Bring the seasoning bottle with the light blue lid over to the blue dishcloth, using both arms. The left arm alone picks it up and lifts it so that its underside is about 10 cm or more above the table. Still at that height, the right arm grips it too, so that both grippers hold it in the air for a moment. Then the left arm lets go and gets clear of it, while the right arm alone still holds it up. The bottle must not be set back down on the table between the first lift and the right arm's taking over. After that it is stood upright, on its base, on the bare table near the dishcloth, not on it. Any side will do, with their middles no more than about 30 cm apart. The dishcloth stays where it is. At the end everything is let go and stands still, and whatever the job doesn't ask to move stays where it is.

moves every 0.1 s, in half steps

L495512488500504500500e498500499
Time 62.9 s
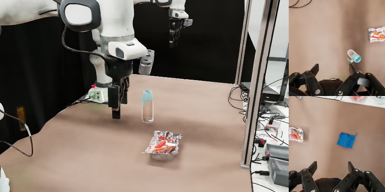C522 R479578416500600504486504401088e363521440 L541576644493600497464495407088e436519691

L482546455499518498500e490498497
L456594410499536496500e479498494
L420648368500556494500e467496492
L379690347500572494500e454494493
L397646392500556494500e456494499
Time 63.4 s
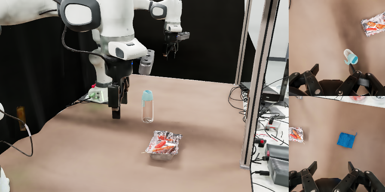C522 R479578416500600504486504401088e363521440 L531597623493600499441495420088e434519689

L374652412498558491500e446494505
L361652434499564489500e438492513
L343660445498568487500e433492515
L344648464499562489500e434494518
L378606489499546489500e444494521
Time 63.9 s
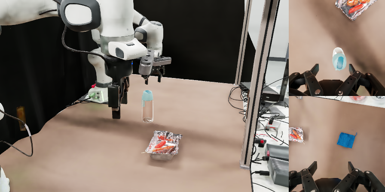C522 R479578416500600504486504401088e363521440 L506626607496600501415497448088e429518687

L431554509498528491500e454496522
L470514516498516493500
L493494517498508493500
L498490512497504495500
L498492512497504495500
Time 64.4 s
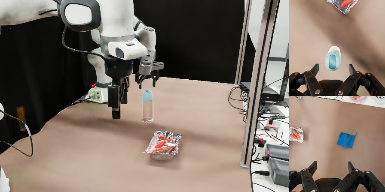C522 R479578416500600504486504401088e363521440 L500631607498600501411499455088e426518688

L497496511
L497498510
L498498508
L499498504
hold
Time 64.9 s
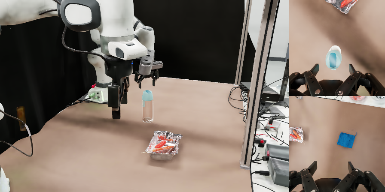C522 R479578416500600504486504401088e363521440 L500631609500600500410500456088e424518690

hold
hold
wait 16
L502518499
L504540501
L504562501
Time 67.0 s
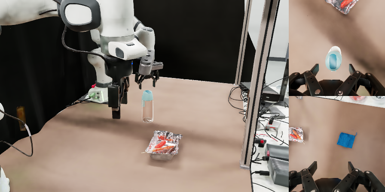C522 R479578416500600504486504401088e363521440 L500633608500600499410500456088e425518689

L505580506
L502582509
L502576513
L502560513
L502544513
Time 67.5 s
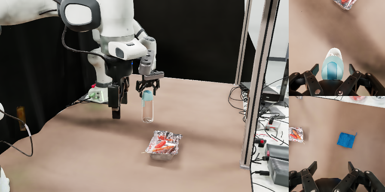C522 R479578416500600504486504401088e363521440 L501646607498600498411497455088e432519684

L502526513
L500512515504502495500
R499506516504494495500 L500506515504502495500
R501514532505490489500 L500502515504502495500
R502520551510484482500 L500502515504502495460
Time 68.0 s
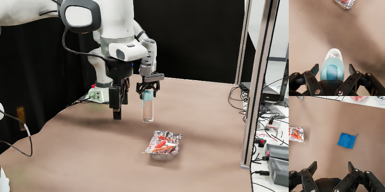C522 R480579417502600505489506401088e362521440 L501648607498600498410497456086e434519683

R498524564513480477500 L500502515504502495460
R491524571514478475500 L498502514504500495460
R487524571514476473500 L498500512503500497460
R487524571514476473500 L497500510503498497460
R487524571514478473500 L497500510502500499460
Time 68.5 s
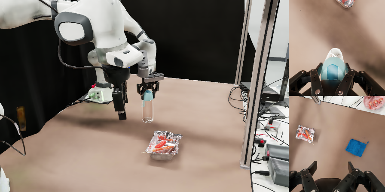C522 R481584429514598515503515401088e354519444 L501648608499600499410499456070e433519684

R488526569512478472500 L497500510502500499460
R488526569512478472500 L498500508
R488526567512478472500 L498478506
R488524567513478470500 L501456504
R490522562512480472500 L500426500
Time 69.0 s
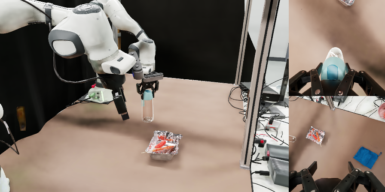C522 R481589442525593526519522404088e346518447 L501647610500600501410501456070e431519685

R490518553511482476500 L499398496
R490514547511484478500 L499382489498502501490
R494512542510484480500 L497374476498506501490
R494512542510484480500 L494374465497510503490
R496512543508486479500 L488376455496512505490
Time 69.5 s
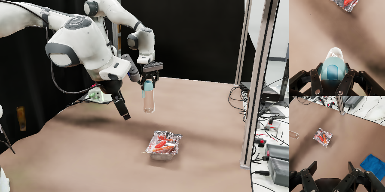C522 R480593451531589535531525408088e342518448 L502631610503600502410504457070e424518689

R495508530507490483500 L487404454496512507490
R496508534508488481500 L481414438495512509490
R496510543511486478500 L477418424495514509490
R497508537508486479500 L478430427497512511490
R495514544511486478500 L477434418497512511490
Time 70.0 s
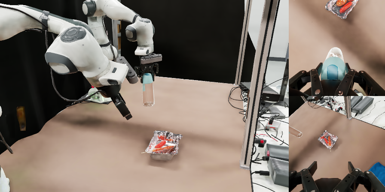C522 R480596458536584542540527412088e340518448 L501619604505600502408505461070e422518690

R496514549511484476500 L477442410497512511490
R495518557512480474500 L476452399497512511490
R495520559512480472500 L474458392497512511490
R496520561512480472500 L474466390497510511490
R497520560513480470500 L477472389499510510490
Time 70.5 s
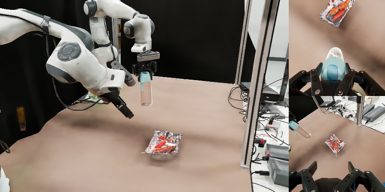C522 R480600470540574553555528421088e340518447 L497614592504600500406504467070e425518686

R499522560513480470500 L479476389499510510490
R499524558512480472500 L481478390500510508490
R502526557510480472500 L480478392500510508490
R506526558510480472500 L480478392500510508490
R508528559510482472500 L480476394502510509490
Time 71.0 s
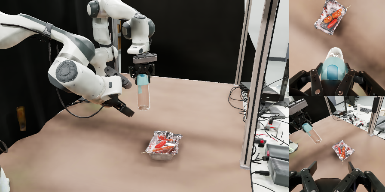C522 R478604482543562566569525432088e341518446 L494613577503600500404503473070e432520679

R509528559512482474500 L480476394502510509490
R510530557512482474500 L480478392502510509490
R508528559512480474500 L480478392500508508490
R507528561512478472500 L480480392500508508490
R504526562514478473500 L480480394502508509490
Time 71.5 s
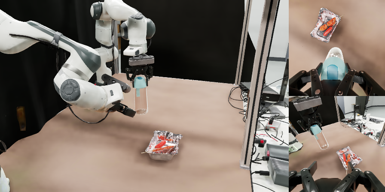C522 R479610494542551575580518443088e348518446 L490612562503600499402503478070e439524671

R506524562514478473500 L480480394502510509490
R506524562514478473500 L480480394502510509490
R508522565514478473500 L480482394502510509490
R510520564514478473500 L479482396502508509490
R515512546512484481500 L485484418502506509490
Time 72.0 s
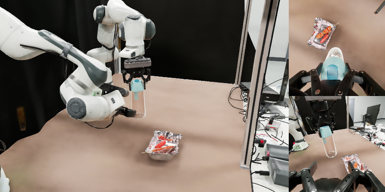C522 R477615505537539584589511456088e356520447 L487611548503600500401503484070e445529661

R519510541510488480500 L485484425502504509490
R520506539510488482500 L486486433502504507490
R518506539510488482500 L486484435500504506490
R517504534509490484500 L486484444500504506490
R519504529508492486500 L486486450500502506490
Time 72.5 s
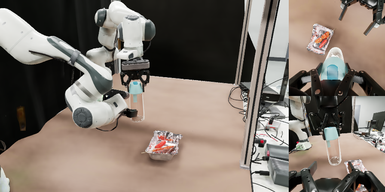C522 R477618511534532588593505463088e363521448 L486610539503600499401503486070e448535654

R517502526508494488500 L488486457502502507490
R518500524507496490500 L489486461502500507490
R516500524505496489500 L488488463502500507490
R516498524505494489500 L488488463502500507490
R514498523505494489500 L488488463502500507490
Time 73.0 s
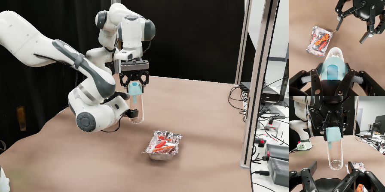C522 R477619514532529590594502466088e366522448 L485610535503600500401503486070e449538650

R515498519505496491500 L488488469502500507490
R514498515504498493500 L489490474500500506490
R515496513504500495500 L491490481500502506490
R514494510504500495500 L492490485502502507490
R514492510504500495500 L491490487502502507490
